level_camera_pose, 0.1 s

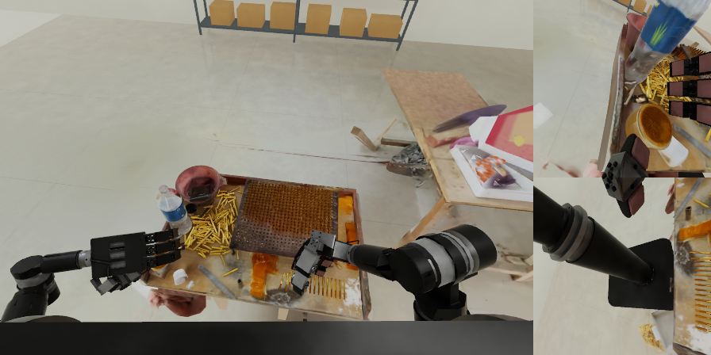R 99 654 185, -90 44 9, 43 90 -5, 117, tips -38 84 168, 68 210 227, 66 238 202, 65 257 170. L -366 811 318, 53 77 -36, -58 2 -81, 82, tips -26 -97 159, -5 -184 190, -12 -204 163, -11 -223 134. Base. Camera 893, 0 77 64, 100 -1 0
R525664296410544509543590495117t500500500i500500500m500500500r500500500 L409703330553577464442502419082t500500500i500500500m500500500r500500500 B500500500

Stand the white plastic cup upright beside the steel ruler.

Rt500501499 L409697328551580467440505420082t500500501i499500500r499501500
